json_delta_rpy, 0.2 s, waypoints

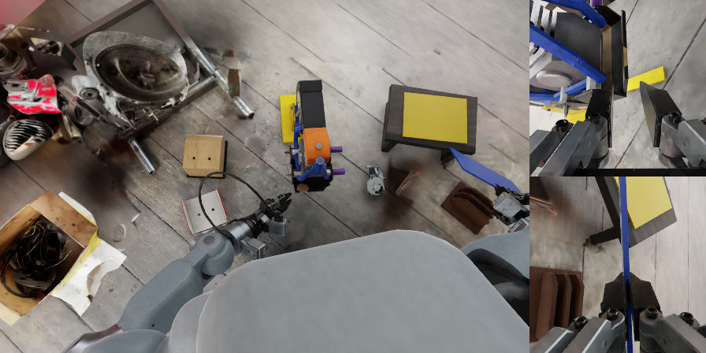R 173 -610 257, 68 -18 -71, 52 -55 65, 4. L 278 -78 159, 41 -75 -52, -70 12 -71, 22. Camera 102 32 1203, 24 -5 -97, -22 -98 0

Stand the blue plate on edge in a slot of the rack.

{"right": {"position": {"x": -4.4, "y": -14.2, "z": 3.6}, "rotation": {"roll": 5.5, "pitch": 7.7, "yaw": -1.5}, "grip": 0.00}, "left": {"position": {"x": 0.0, "y": 0.1, "z": -0.1}, "grip": 0.22}}
